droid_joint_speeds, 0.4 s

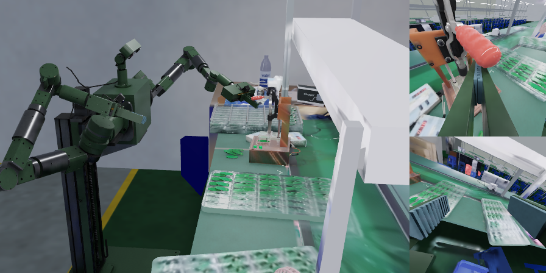R joints 152 21 -52 -131 125 95 32, 182 -465 393, 94 1 -33, 12 -94 32, 86. L joints -42 28 46 -132 -23 19 -84, 539 248 243, 71 -61 -35, -66 -76 0, 0. Camera 519 -1774 824, -10 93 -34, 99 10 0

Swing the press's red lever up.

[0.00, 0.00, 0.00, 0.00, 0.00, 0.00, 0.00, 0.00, -0.51, 0.03, 0.27, -0.05, -0.40, -0.10, 0.15, 1.00]
